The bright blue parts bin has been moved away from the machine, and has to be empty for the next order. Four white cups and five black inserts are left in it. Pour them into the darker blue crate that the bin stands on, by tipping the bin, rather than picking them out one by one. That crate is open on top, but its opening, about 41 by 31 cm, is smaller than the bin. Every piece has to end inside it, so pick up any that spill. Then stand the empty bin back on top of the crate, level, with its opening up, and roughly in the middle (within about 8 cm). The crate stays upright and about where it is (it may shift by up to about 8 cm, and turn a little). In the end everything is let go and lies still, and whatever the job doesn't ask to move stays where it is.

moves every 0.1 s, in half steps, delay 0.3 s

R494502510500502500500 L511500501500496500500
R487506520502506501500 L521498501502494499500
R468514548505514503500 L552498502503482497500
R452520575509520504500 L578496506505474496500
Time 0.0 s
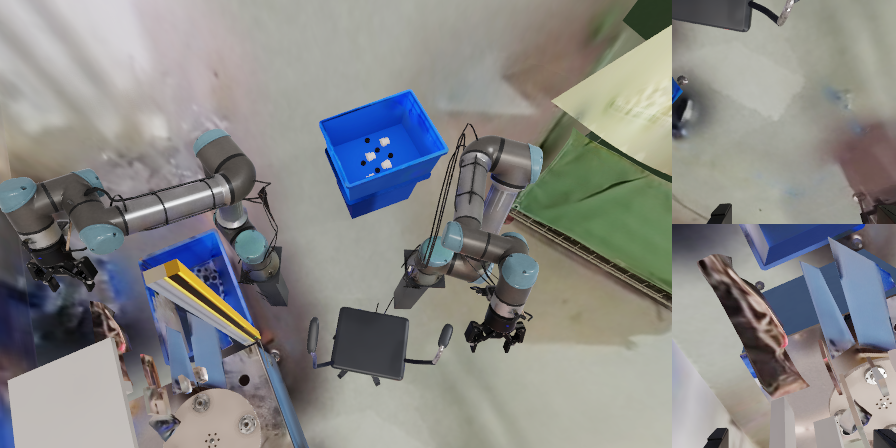C566 R333753317501588453600499501088 L610786283498586449600501499087

R434528615514532505500 L620492513507460496500
R421536650516540504500 L651492523509450495500
R415542683520548505500 L678490536511440495500
R417546703522552504500 L694490549513434494500
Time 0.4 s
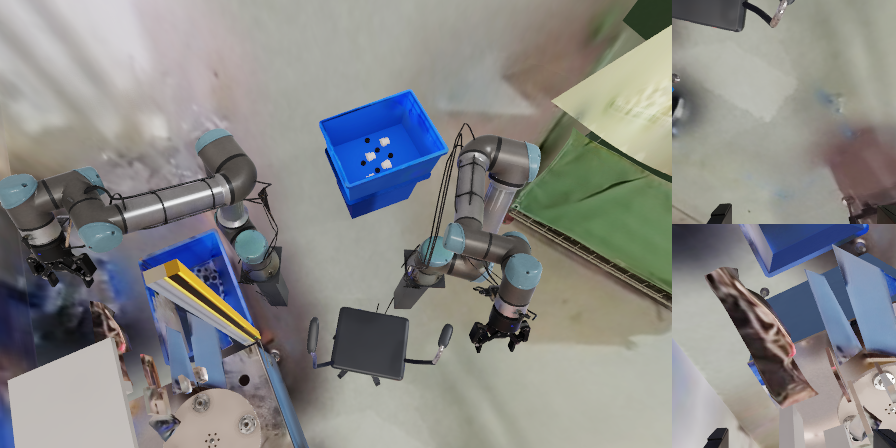C566 R329755323497589455600500495088 L617785284503587451600500507087

R425546719522554504500 L700488566513432494500
R435546727524556504500 L702488578513430494500
R450544735523556502500 L700488595514430496500
R463544738523556502500 L695488606514430496500
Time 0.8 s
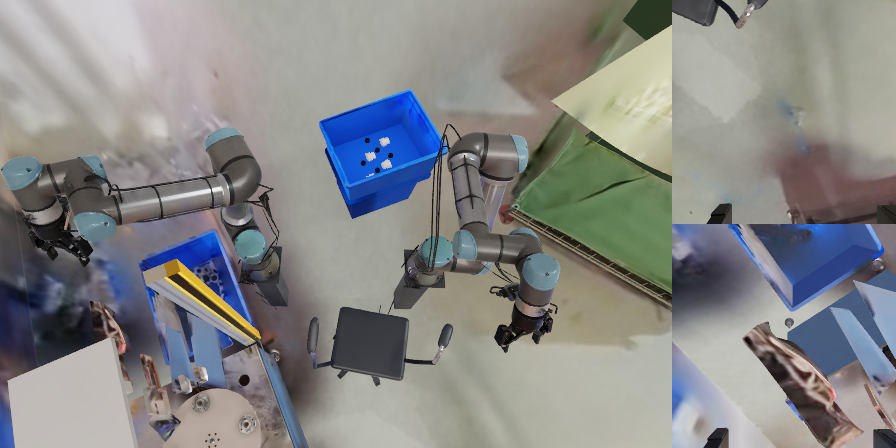C566 R318760345488593464597503475088 L638784288517589457595497531087

R479542742525556499500 L689490623514430498500
R494540742525556499500 L683490632514430498500
R510538742524556498500 L673490648514430498500
R523538743524554498500 L665490658515430500500
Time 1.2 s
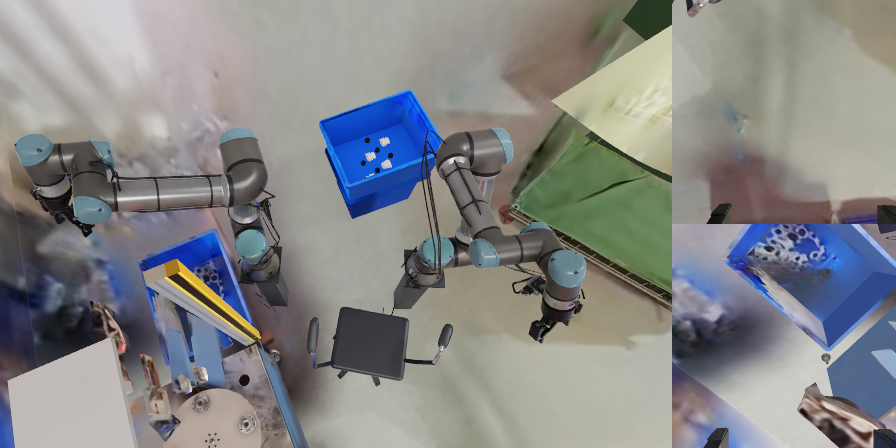C566 R312765373480595477588508454088 L662783299529591469582493557087

R541536740524554496500 L655490671515430500500
R553536739524554496500 L647490682515430500500
R570534734523554494500 L633490692515430502500
R584532730523554492500 L623490701515430502500
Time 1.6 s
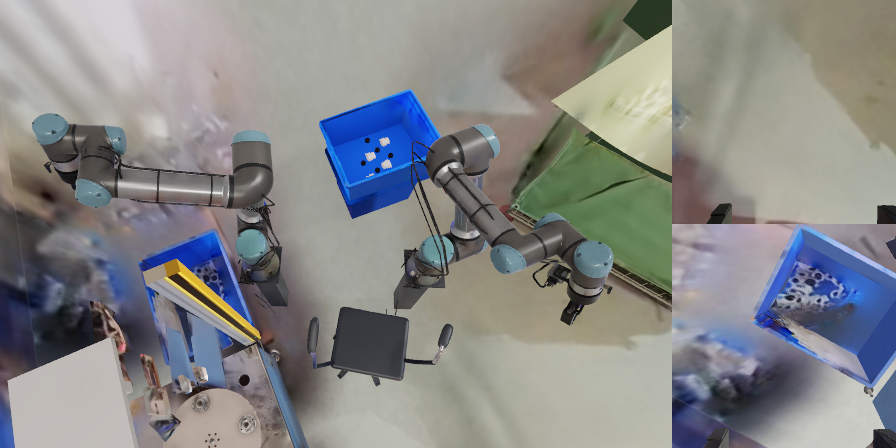C566 R312770399477597490578512438088 L681782314536592482565489576087

R598530724523554492500 L609490711516432504500
R611528718522554490500 L597490718516432504500
R626526710522554490500 L582492726514432505500
R636526703522554490500 L569492732514432505500
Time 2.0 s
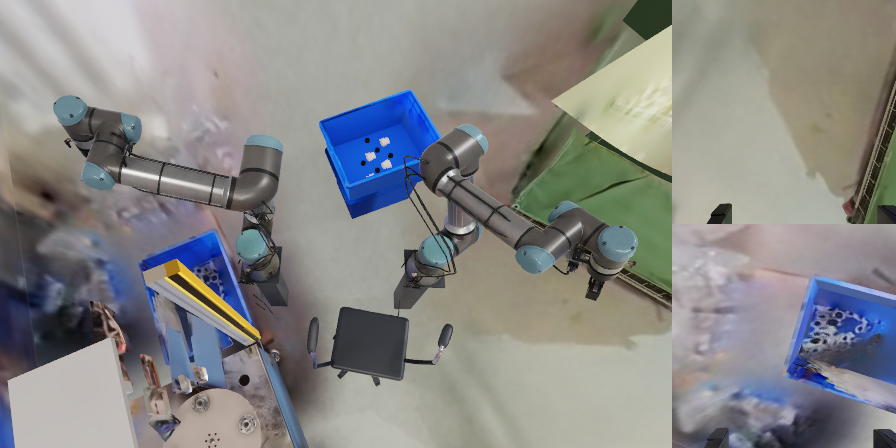C566 R320774427479598505562517424088 L698781337538592499540484590087

R650524693522554488500 L553492739514432505500
R660522684522554488500 L541492742514432506500
R671520671519554486500 L523492745512432507500
R679518663519552486500 L509492746512432507500
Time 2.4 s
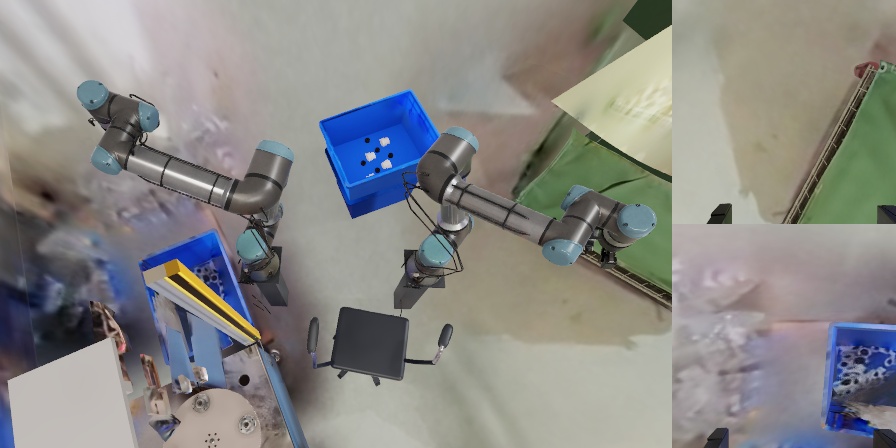C566 R334777453486597518545522413088 L708780363534593515514479597087

R688516650519552485500 L492492745513434509500
R696516639519550485500 L478492745511434509500
R702514625516550483500 L462494742511436509500
R707514613516550483500 L449494740511436509500
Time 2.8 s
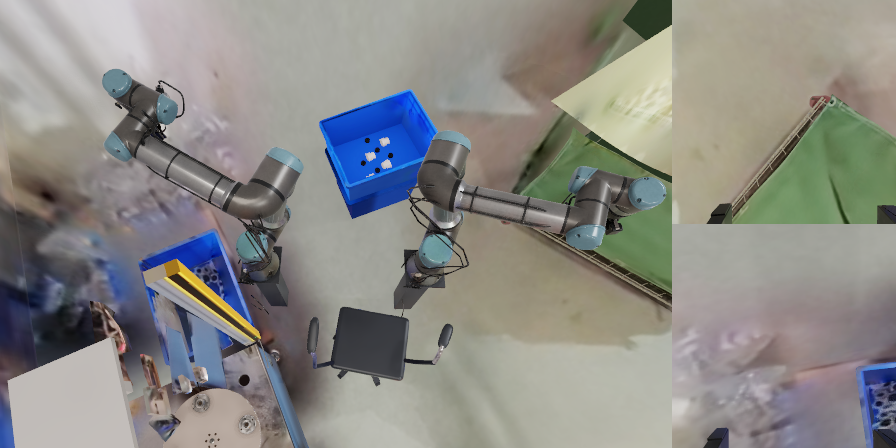C566 R354780475497596528526528408088 L712779393526592529487474596087

R713512597516550481500 L432494736509436510500
R716510586516550481500 L420494731509436510500
R719508573514550482500 L404494725509436512500
R722506562514548482500 L392496720508438512500
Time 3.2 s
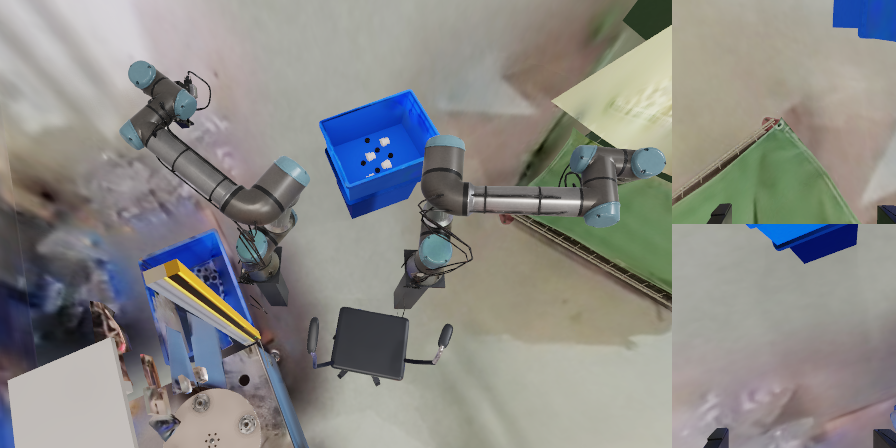C566 R377782491510593534508534406088 L709779422513591538463468587087

R722506547511548480500 L378496714508438512500
R723504535511546480500 L368496706508440512500
R724504522511546480500 L355496697506440513500
R723502512509546479500 L344496690506440513500
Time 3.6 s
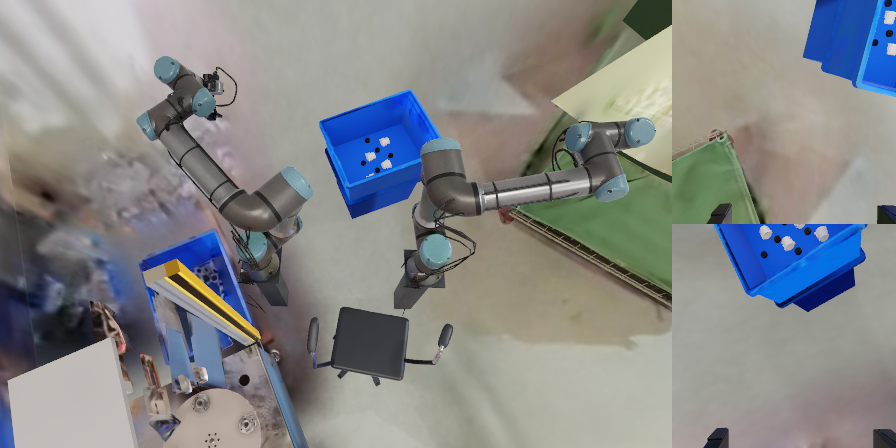C566 R407783501526589536490540409088 L696778453495590543441463571087

R713500500509544481500 L340496674505442511500
R703500490507542481500 L340498660503446512500
R676500483506536484500 L354498633503452510500
R652498479504532484500 L368498611503460510500
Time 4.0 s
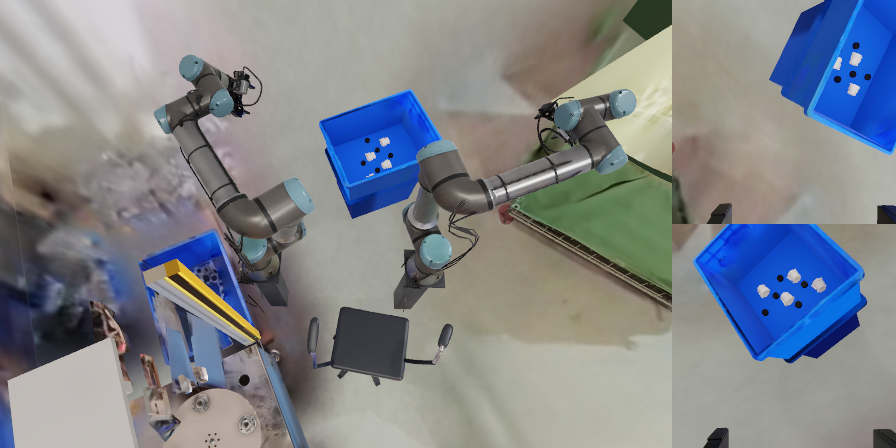C566 R430784504539586534478545413088 L682778474482588543429458556087

R615498481503524489500 L397498580502470508500
R585498485502518491500 L423498558502478506500
R553500490500512494500 L450500536501486504500
R531500494501506498500 L470500521501492502500
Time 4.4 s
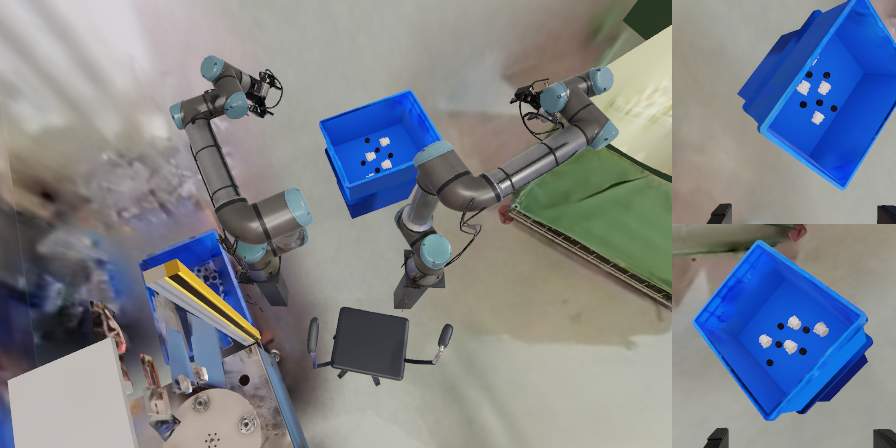C566 R454784503551581529467549419088 L662777492468587539420454538087

R517500495 L485500512
R508500498 L493500506
R504500499 L497500503
hold
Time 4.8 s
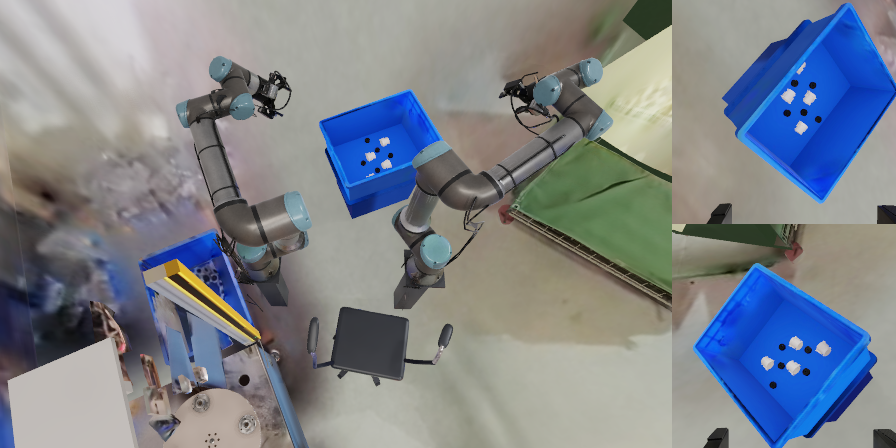C566 R460784501554580527465550421088 L656777496465586537419452534087

hold
hold
hold
hold
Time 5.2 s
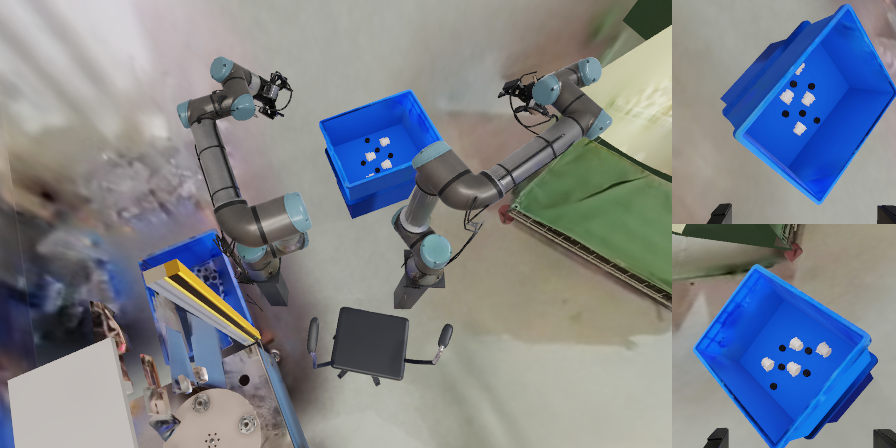C566 R461784501554580527465550421088 L656777496465586537419452533087

R505510505498504501483 L496510509501498498482
R508520508496506501483 L493520521501496498482
R523550523492512502483 L481552551506490492482
R534578534488518503490 L467580577508486490490
R551610548483524507500 L453614608510480485495
R561638558479530508500 L443638632514476482500
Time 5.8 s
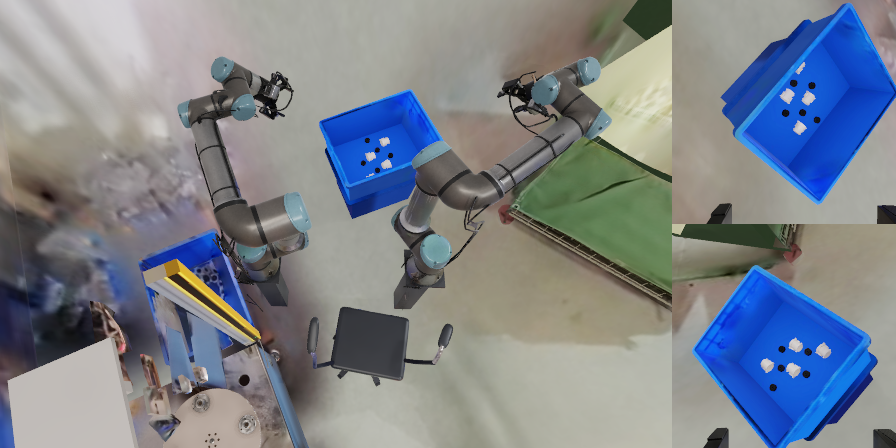C566 R462785501554580526464550421081 L655778498465586537418453532081

R569656562475534509500 L435656648516474481500
R574666565476536511500 L431668658517472479500
R575668562476538511500 L428674661517472479500
R575672562476538511500 L426676663517472479500
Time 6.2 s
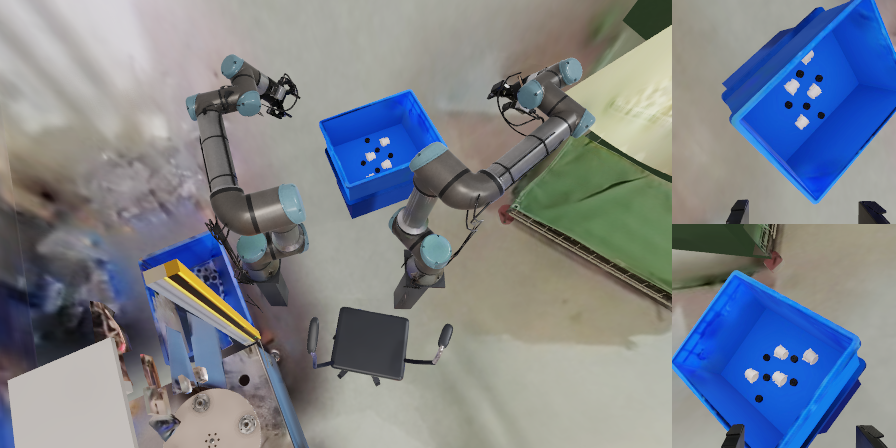C566 R468799508554583514454543422071 L650792512468586538412457522070

R576674558476538511500 L424678664517472479500
R575674554476538511500 L424678662517472479500
R574676550476538511500 L426680661516470477500
R575676546476538511500 L426680661516470477500
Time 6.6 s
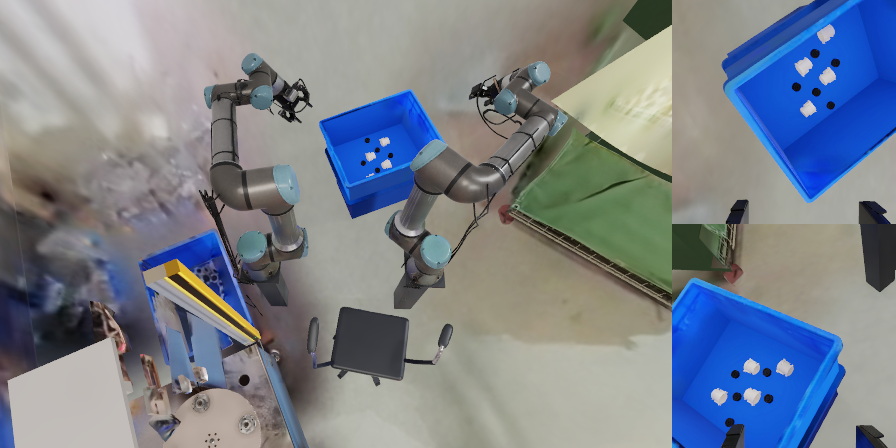C566 R477819515551586497441533427071 L642813531470586541407464509070

R573678540475538509500 L428682661518470476500
R572678536475536509500 L427684659518470476500
R572680528474536509500 L429684658519470478500
R570680520474536511500 L429684656519470478500
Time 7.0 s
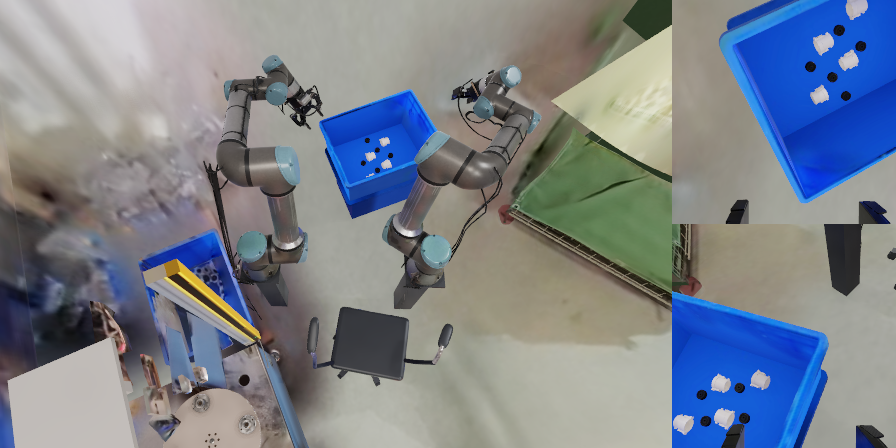C566 R486840521546587481428523434071 L633834551473586544404473495070

R569682510474538511500 L431684656519472478500
R568684500476538511500 L432688655516472477500
R562678485475536509500 L436682646516472477500
R559672474477536508500 L440678639515474479500
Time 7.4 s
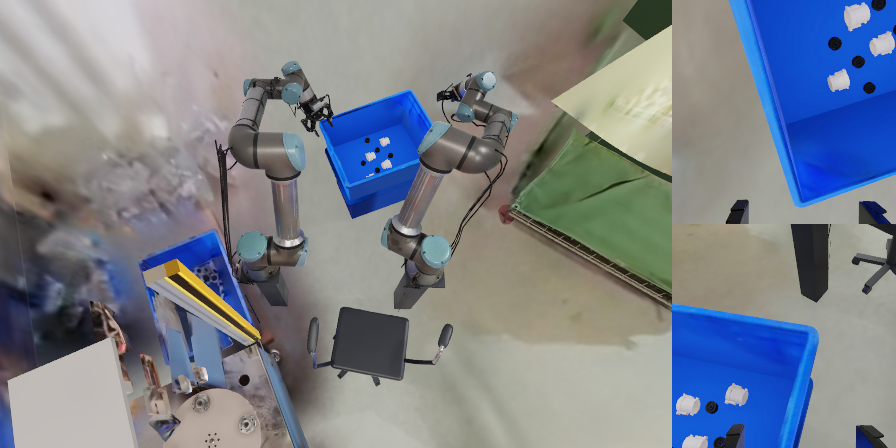C566 R495861524538585465419513444071 L625856571475585547403483481070

R550652464479532508500 L449656618514476482500
R542634457481528507500 L457638601512480484500
R531604461485522506500 L467606575509484487500
R522578465489516505500 L475580554508488490500
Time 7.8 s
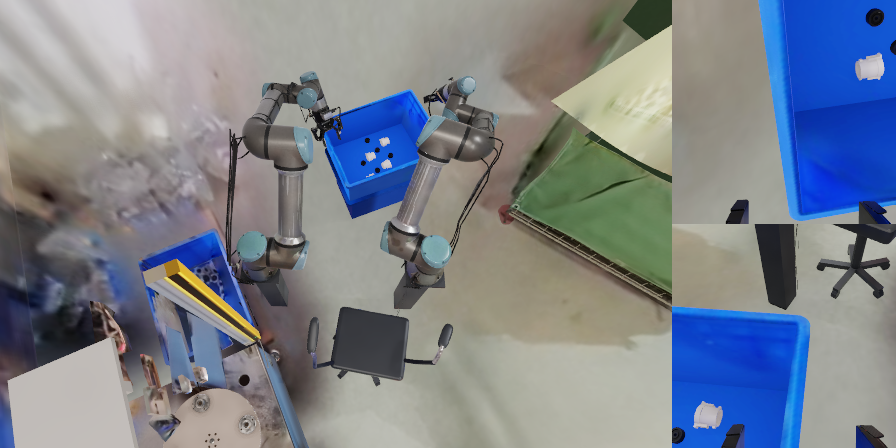C566 R501879523530583453411506454071 L618875586477584550405492470070

R512550476493510504500 L484552533505492495500
R506530486496506501500 L493530519503496497500
R502518493 L496516509
R501510496 L499508504
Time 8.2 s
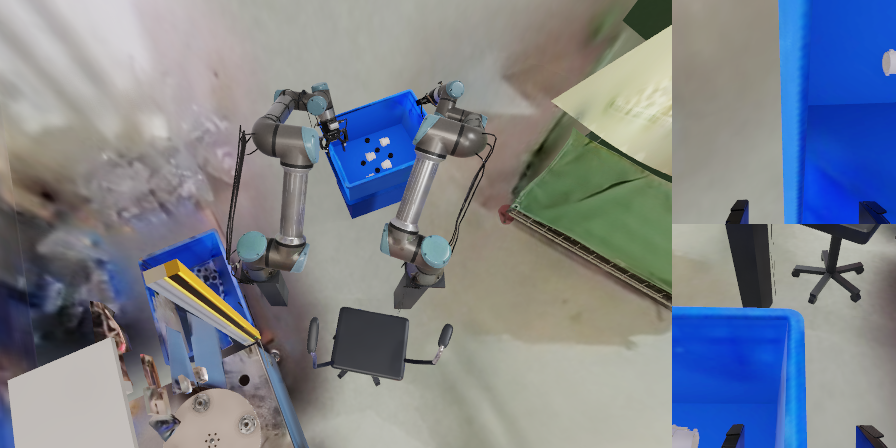C566 R506894518523580445407501463071 L613890597478583552407499463070

R499508498 L501504502
R499506498
R499504498
hold
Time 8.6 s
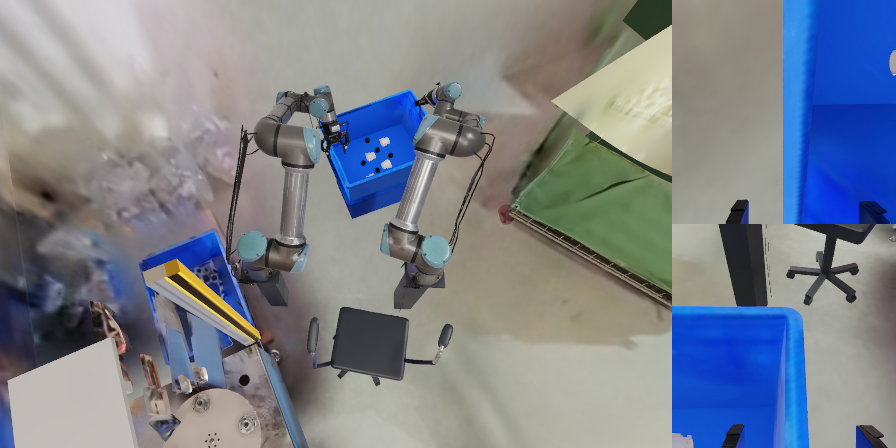C566 R506895517522580444407500464071 L613892598478582552407500462070

hold
hold
hold
hold
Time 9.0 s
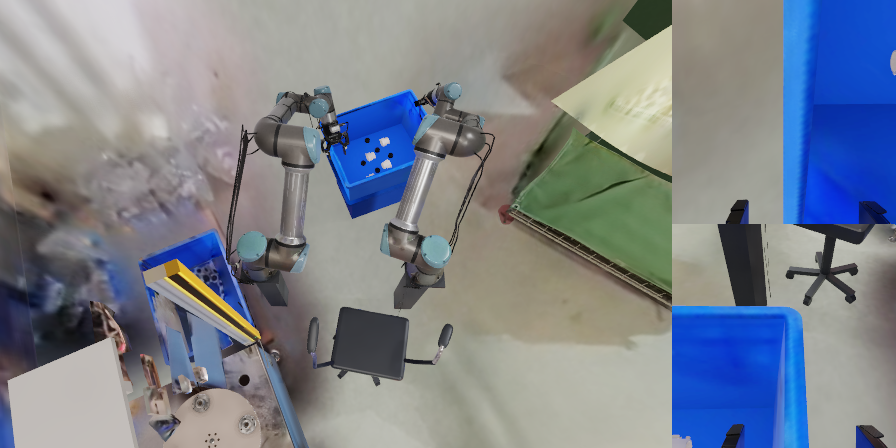C566 R506896517522580444406500465071 L613892598478582552407500462070

R502510493 L498510507
R506520486 L495522514
R514546467501500502490 L488550532500500500490
R520570451501500502490 L480574549500500500490
R524582442500500500479 L478586556500500500480
R525586439500500500479 L476590558500500500480
R521572449500500500478 L480576549499500498478
R516556458500500500479 L483560538499500498480
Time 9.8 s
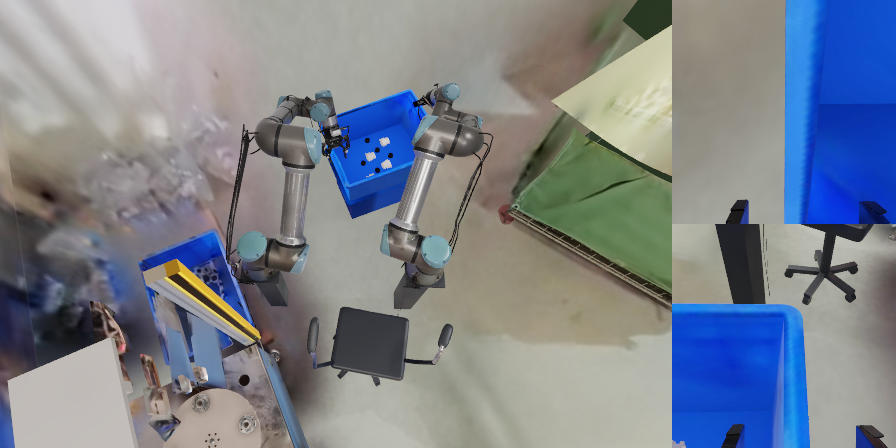C566 R508902513521580444406500465062 L611899602478582552408500462062

R511536472500500500475 L490540525499500498474
R506520484500500500476 L494522514500500500476
R504510493500500500480 L496510507500500500479
R503502497500500500482 L497504503500500500481
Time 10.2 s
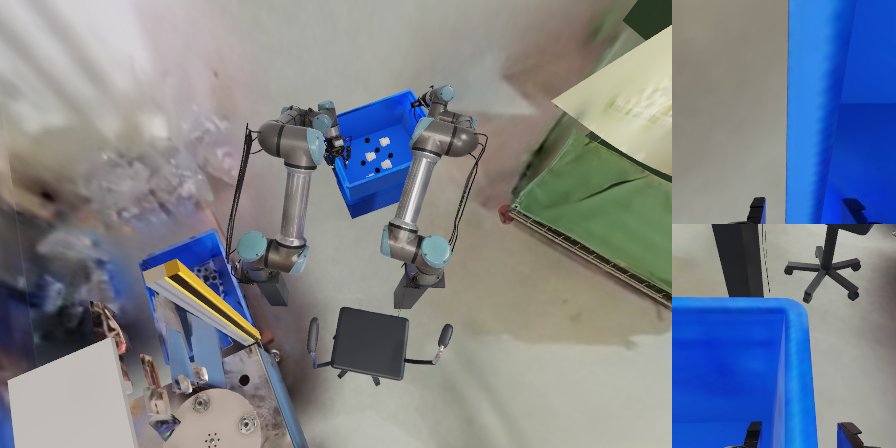C566 R510910507521580444406500465042 L609907608478582552408500462042

R502498499500498500472 L499500502500500500471
R502496499500498500475 L498498501500500500474
R500496500498498501478 L498498501500500500478
R500496500498500501478 L498498501500500500478
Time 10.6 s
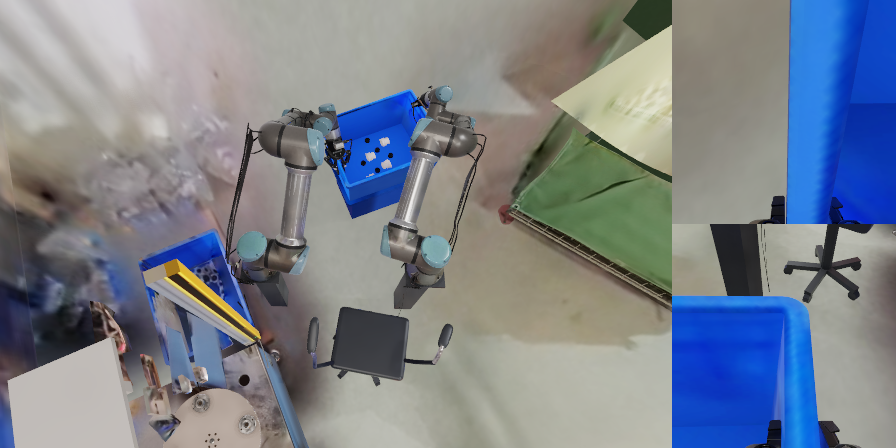C566 R511911506521580444406500465022 L609908609479582552408500462022

R500496500498500501478 L498498501500500500478
hold
hold
hold
R500490500 L498490501
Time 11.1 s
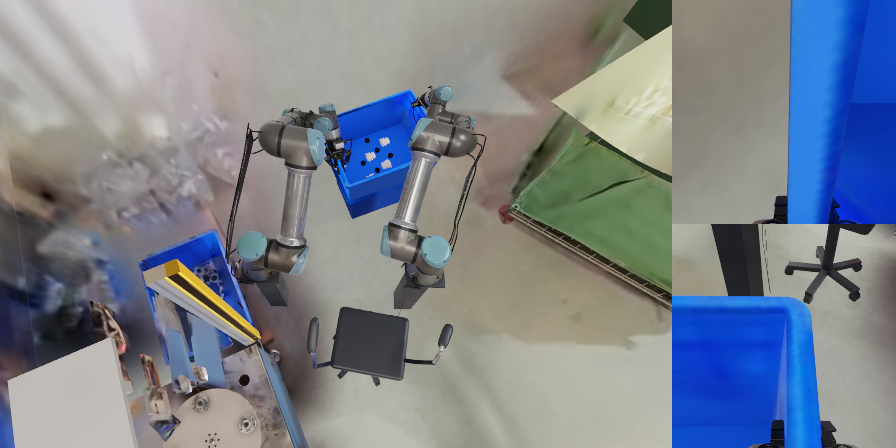C566 R511911506521580443406500465022 L609908609479582552408500462022

R500484500 L498482501
R500474500503500497490 L498456501502500499490
R501464502507500496490 L501430502505500496490
R504460507514500490490 L499384504512500492490
R505460511519498486490 L498350507519500486490
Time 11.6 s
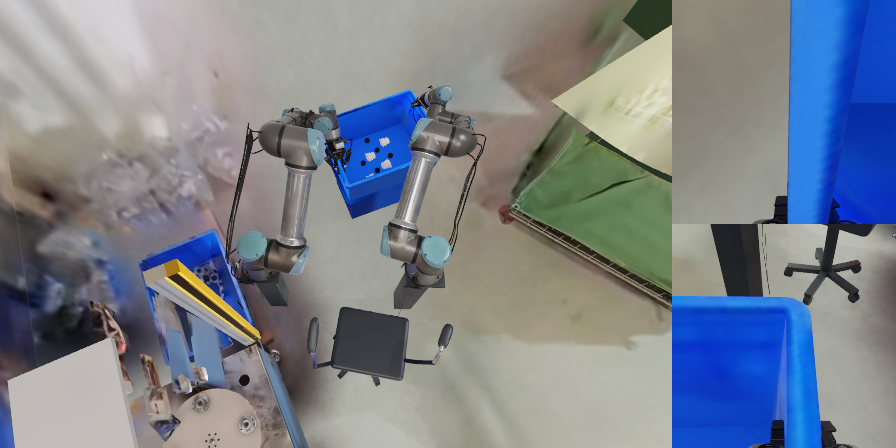C566 R511911505521579443406499465022 L609908609478583552408500462022

R508468521528498482490 L491312511528498482490
R510474528534496478490 L485284514535498478490
R512486538539494475490 L472268518539496475490
R513494546542492472490 L462260519543494474490
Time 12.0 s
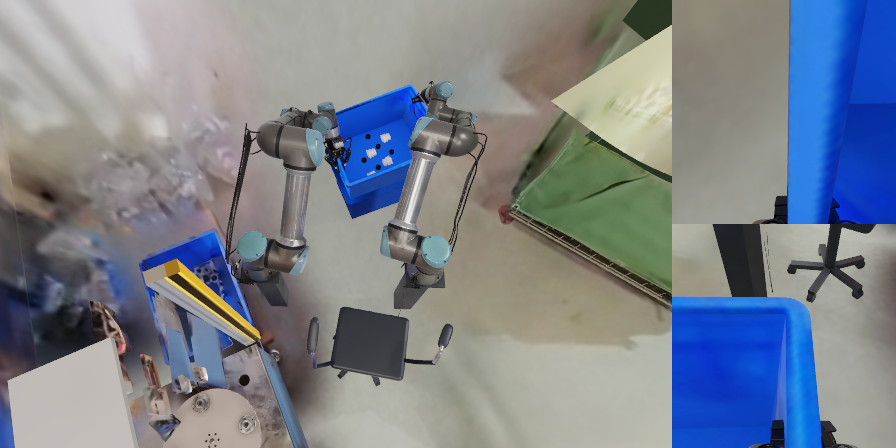C566 R511907506523581446406504465022 L608897609480581555408504462022

R516502558546490471490 L448258521546492471490
R518508566548490470490 L437256521548490470490
R519518578550488470490 L424260517552488469490
R522522587552486469490 L413262515554486469490
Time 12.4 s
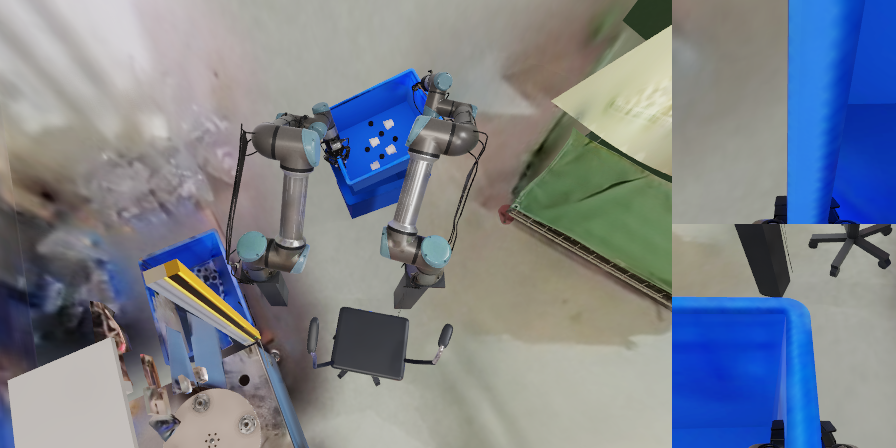C566 R512906510534586461409520465022 L605868611488572568410520462022

R523532599556484470490 L396268506556482468490
R526544609558480470490 L384276499558480470490
R528556619564478468490 L370288479564478468490
R531564628568476467490 L360300466568476469490
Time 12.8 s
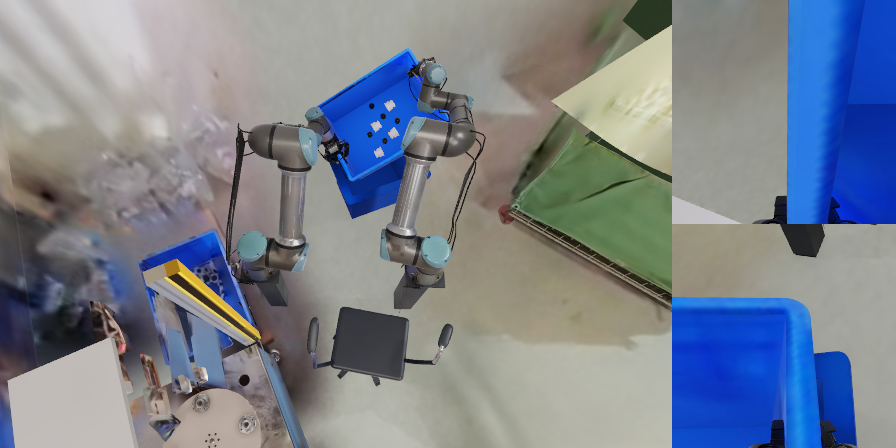C566 R515909519546587482414538466022 L595840614492558581416539464022

R532574634570474468490 L355324440570476468490
R534580638572474468490 L355344417573474470490
R535584636575474469490 L361374387575474471490
R534586634575474471490 L369398362576474473490
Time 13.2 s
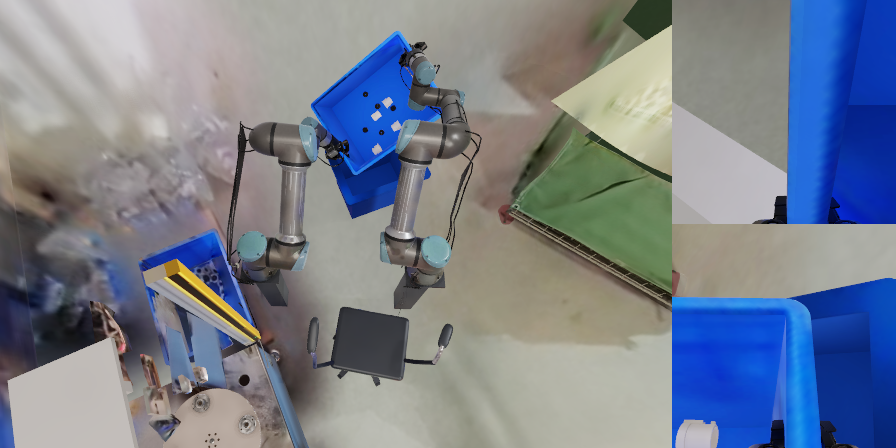C566 R518917534557582509423557471022 L580816612490536593425559469022

R532578626576474475490 L383422331576474475490
R534570617577476477490 L395438307577474477490
R530544604575478479490 L414446285575476479490
R529520592574480482490 L427450271574478482490
